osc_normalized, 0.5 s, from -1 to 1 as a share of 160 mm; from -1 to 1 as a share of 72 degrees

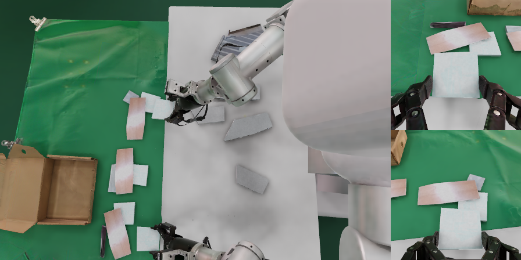R 402 -134 66, 52 4 -85, -3 -100 -6, 76. L 404 336 71, 66 5 -75, 7 -100 0, 73. Camera 279 105 990, 2 -18 -98, -100 -9 0

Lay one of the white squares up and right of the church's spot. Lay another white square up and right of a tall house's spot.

[-0.391, -0.631, -0.133, -0.043, -0.088, 0.021, -0.07, -0.414, -0.158, -0.234, 0.013, -0.056, -0.050, 0.00]
